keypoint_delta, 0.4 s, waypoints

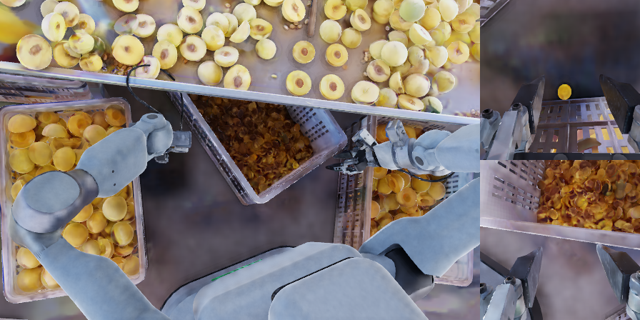R 453 1137 198, -54 84 2, 63 39 67, 52. L -35 1306 255, 6 99 8, 1 8 -100, 51. Camera 1455, 15 97 17, 99 -16 0

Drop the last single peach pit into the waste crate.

R500500500497498498503502504 L476584518429492485424495494
